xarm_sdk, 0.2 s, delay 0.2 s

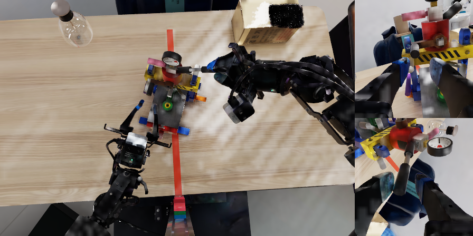R 364 -91 254, 38 70 -61, 32 51 79, 25. L 324 59 161, 93 -34 17, -31 -94 -17, 26. Camera 154 1 750, 22 -2 -98, -5 -100 1
right.set_servo_cartesian([363.7, -91.0, 253.8, 127.4, -1.7, 149.9])
right.set_gripper_position(226)
left.set_servo_cartesian([324.1, 58.8, 160.9, -46.4, -76.0, -152.6])
left.set_gripper_position(233)

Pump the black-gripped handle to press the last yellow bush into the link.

right.set_servo_cartesian([357.1, -102.3, 265.4, 127.3, -2.1, 149.9])
left.set_servo_cartesian([307.5, 67.0, 156.4, -47.6, -76.0, -150.6])
left.set_gripper_position(242)
